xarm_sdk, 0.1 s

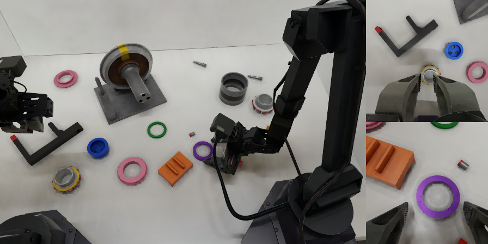R 228 -132 31, 36 61 -71, 86 -51 -1, 67. L 260 294 205, 16 1 -99, -2 -100 -1, 19. Camera -119 -3 715, 56 -8 -83, -15 -99 -1
right.set_servo_cartesian([228.1, -131.6, 30.8, -179.1, -44.8, 58.4])
right.set_gripper_position(844)
left.set_servo_cartesian([259.7, 293.9, 204.7, -179.4, -9.4, -1.1])
left.set_gripper_position(236)

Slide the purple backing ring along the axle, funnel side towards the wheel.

right.set_servo_cartesian([232.8, -130.6, 29.9, -179.4, -45.1, 58.6])
right.set_gripper_position(850)
left.set_servo_cartesian([259.9, 293.8, 204.8, -179.5, -9.5, -1.1])
left.set_gripper_position(232)
